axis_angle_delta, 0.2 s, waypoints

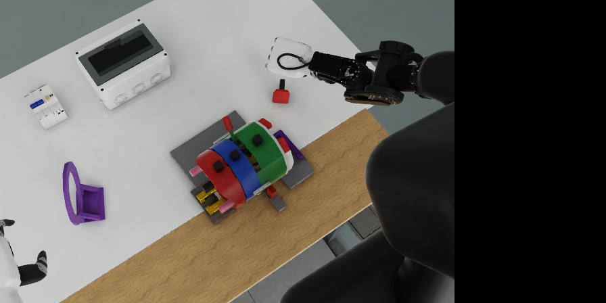R 565 -245 94, -5 5 -100, 63 78 1, 22, tips -110 116 151, -124 164 166, -106 114 121, -122 112 104, -143 110 95. L 415 408 290, 47 -65 -60, 88 24 42, 66, tips 47 98 186, 49 194 195, 52 125 145, 71 130 131, 93 133 126. Camera 27 244 1173, 36 -22 -91, -52 -85 0

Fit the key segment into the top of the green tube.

right position: 0.0 0.1 -1.3; rotation: -0.82 -0.37 0.44 2.5; gripper: 2.8; thumb: 0.0 0.1 0.0; index: 0.0 0.0 0.0
left position: 0.0 -0.1 0.0; rotation: 0.57 0.01 0.82 0.3; gripper: 7.0; thumb: 0.0 0.1 0.0; index: 0.0 0.0 0.0
